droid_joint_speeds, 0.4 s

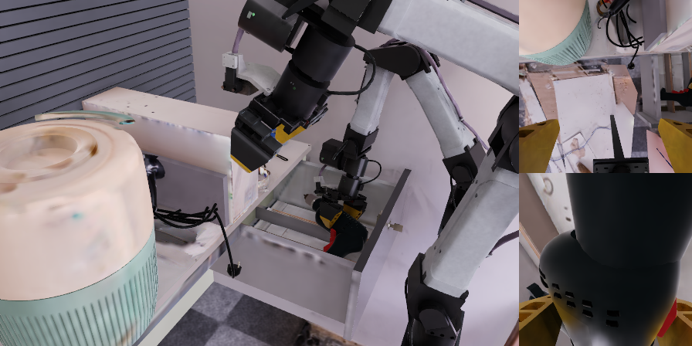R joints -12 128 48 -10 -23 9, 291 -203 -123, 8 39 -92, -35 -85 -39, 75. L joints 12 77 97 -84 7 13, 272 249 314, 46 -1 -89, -3 -100 0, 94. Camera 16 721 591, 42 -75 -51, -87 -49 0

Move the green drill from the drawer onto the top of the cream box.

[-0.06, -0.21, 0.03, -0.21, -0.06, -0.06, 0.65, 0.00, 0.00, 0.00, 0.00, 0.00, 0.00, 0.00]
